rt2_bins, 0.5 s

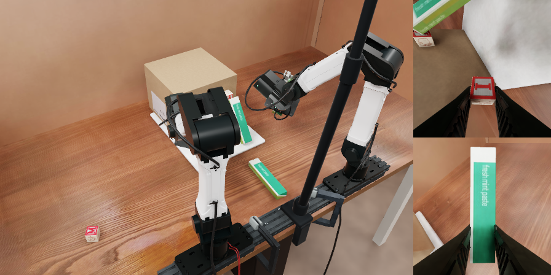R 341 -241 95, 58 -55 -60, -78 -59 -21, 33. L 366 104 97, 57 -51 -64, -41 50 -76, 31. Camera -428 527 844, 65 -39 -65, -52 -86 -1

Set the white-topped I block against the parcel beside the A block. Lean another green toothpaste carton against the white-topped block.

0 112 167 134 105 113 172 255 136 113 138 94 105 110 255
